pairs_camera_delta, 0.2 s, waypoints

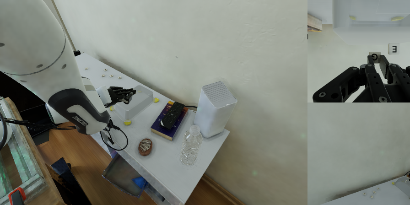R -103 -52 730, 65 -25 72, -73 -46 51, 18. Camera 577, -3 -71 -70

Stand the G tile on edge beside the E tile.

position x=+3 y=+6 z=+9 rotation rx=+0.2 ry=+0.4 rz=+0.5 grip=-18
